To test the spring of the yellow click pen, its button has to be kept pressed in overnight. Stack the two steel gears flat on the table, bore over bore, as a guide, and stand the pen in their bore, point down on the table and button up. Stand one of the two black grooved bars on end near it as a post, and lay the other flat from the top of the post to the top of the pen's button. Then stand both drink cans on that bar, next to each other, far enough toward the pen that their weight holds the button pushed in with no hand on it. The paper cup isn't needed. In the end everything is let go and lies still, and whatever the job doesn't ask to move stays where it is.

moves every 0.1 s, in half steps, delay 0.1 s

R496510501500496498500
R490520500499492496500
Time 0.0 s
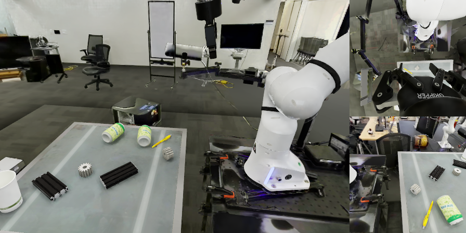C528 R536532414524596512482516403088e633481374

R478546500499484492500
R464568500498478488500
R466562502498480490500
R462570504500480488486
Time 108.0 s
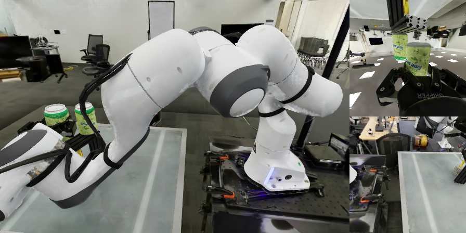C528 R408577386485503599401495486067e523524342

hold
hold
hold
hold
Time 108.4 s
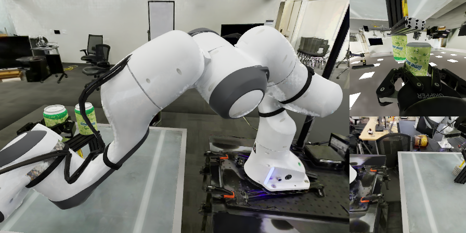C528 R407577386485503599401495485067e523525343

hold
R504502510
R509506515502500500490
R514512522504500497490
R517518528
R516514522
R516512520506498497490
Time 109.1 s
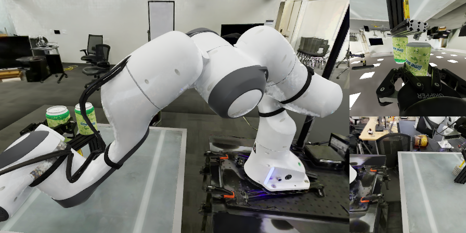C528 R408580388486503599401496486067e523525343

R515510516506498497490
R513508516506498497490
R510504512506498497490
R510504512506498497490
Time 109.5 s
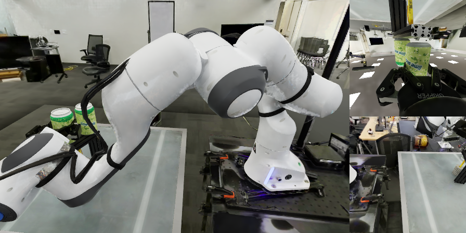C528 R410582390486503599401497486067e523525343

R510504512506498497490
R508504511506498497490
R508502509506496499490
R505502507506496499490
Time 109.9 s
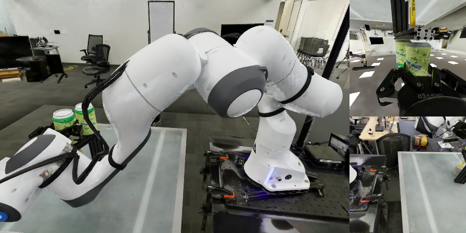C528 R411584391487503599401498487067e523525343

R505500505506496499490
R503496506506496499490
R503494504506498499490
R503492504506498499490
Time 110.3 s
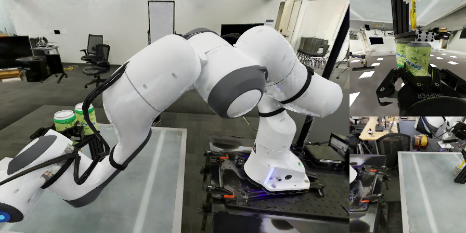C528 R411584391486503599401498486067e523525343

R503492504506498499490
R503492504506498499490
R503492504506498499490
R503494504506498499490
R504494501
R504494499
